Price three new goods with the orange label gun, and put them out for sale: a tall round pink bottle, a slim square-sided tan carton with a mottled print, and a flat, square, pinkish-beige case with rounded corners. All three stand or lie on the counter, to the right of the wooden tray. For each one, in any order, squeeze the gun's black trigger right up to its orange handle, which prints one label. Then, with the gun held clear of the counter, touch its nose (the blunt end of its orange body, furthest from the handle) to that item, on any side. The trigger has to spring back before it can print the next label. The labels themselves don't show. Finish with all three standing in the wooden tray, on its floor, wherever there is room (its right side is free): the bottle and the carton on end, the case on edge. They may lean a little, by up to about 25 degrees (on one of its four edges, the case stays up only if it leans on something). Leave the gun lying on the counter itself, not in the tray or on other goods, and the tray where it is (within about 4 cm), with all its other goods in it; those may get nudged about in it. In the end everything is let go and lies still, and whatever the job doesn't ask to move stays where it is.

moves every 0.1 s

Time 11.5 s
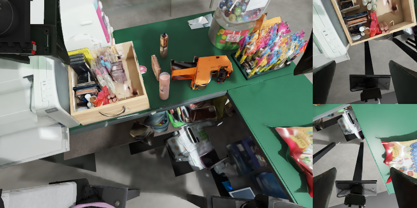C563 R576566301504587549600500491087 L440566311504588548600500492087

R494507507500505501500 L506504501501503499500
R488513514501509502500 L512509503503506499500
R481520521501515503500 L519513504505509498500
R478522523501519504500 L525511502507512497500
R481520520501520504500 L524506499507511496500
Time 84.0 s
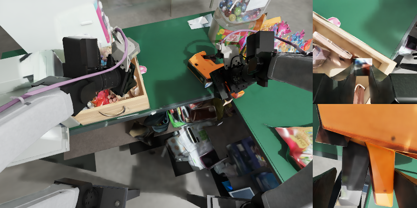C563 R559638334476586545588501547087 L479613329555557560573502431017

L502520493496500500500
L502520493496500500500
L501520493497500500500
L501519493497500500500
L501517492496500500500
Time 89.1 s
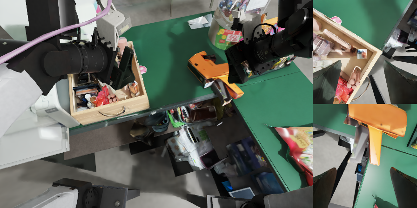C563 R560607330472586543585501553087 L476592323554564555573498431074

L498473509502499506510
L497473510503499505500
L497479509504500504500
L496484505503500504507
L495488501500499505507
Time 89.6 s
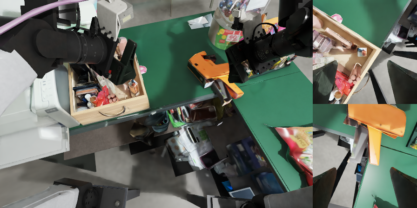C563 R560607330472586543585501553087 L476588323551569552573498432083

L494489499499499505505
L494488500500499505500
L494488501501499504500
L496488504503500503500
L497488506504500503500
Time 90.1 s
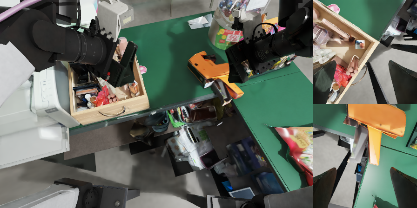C563 R560607330472586543585501553087 L475589320548573548574496433086

L497488506504500502500
L498488506504500502500
L498488506505500502500
L498490505504500501500
L498495503
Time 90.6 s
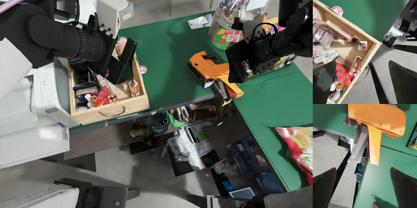C563 R560607330472586543585501553087 L474587322547573550574499433086

L499496502
L499498501
hold
hold
hold
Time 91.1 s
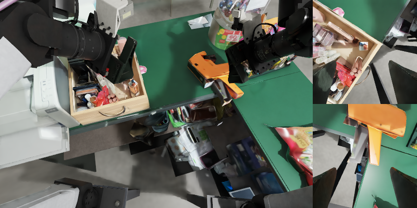C563 R560607330472586543585501553087 L474586322547572551574500432086

hold
hold
hold
hold
hold
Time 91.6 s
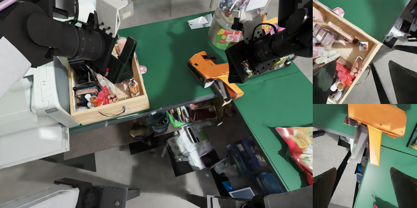C563 R560607330472586543585501553087 L474586322547572551574500432086

hold
hold
hold
hold
hold
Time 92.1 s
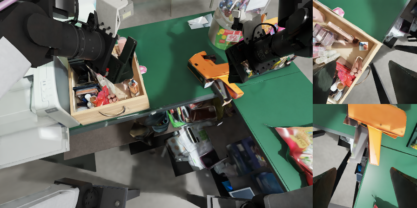C563 R560607330472586543585501553087 L474586322547572551574500432086

done
